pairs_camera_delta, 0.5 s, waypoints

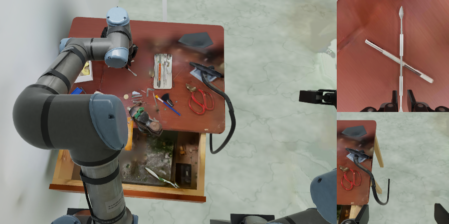R 388 -42 649, 1 -13 99, 100 4 -1, 88. L -185 -212 1133, -4 34 94, 67 -69 28, 17. Camera 1012, 0 -37 -93

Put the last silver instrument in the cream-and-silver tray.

L: position x=-8 y=+2 z=+27 rotation rx=+0.0 ry=+0.1 rz=-0.2 grip=-1
